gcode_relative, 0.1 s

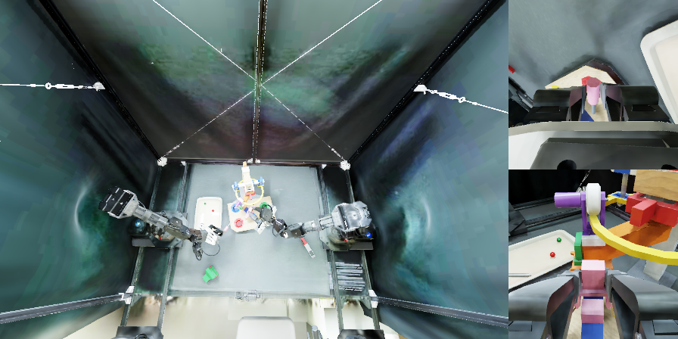R 79 12 153, 56 78 -29, 82 -58 2, 19. L -20 158 99, 18 -61 -77, 51 73 -46, 13. Camera -218 19 1240, 44 -2 -90, 1 -100 2

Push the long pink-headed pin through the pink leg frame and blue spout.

T1 G91 G1 X0.0 Y0.1 Z-1.5 A0.0 B0.0 C0.0 S0.0
T2 G91 G1 X0.0 Y0.0 Z0.0 A0.0 B0.0 C0.0 S0.0
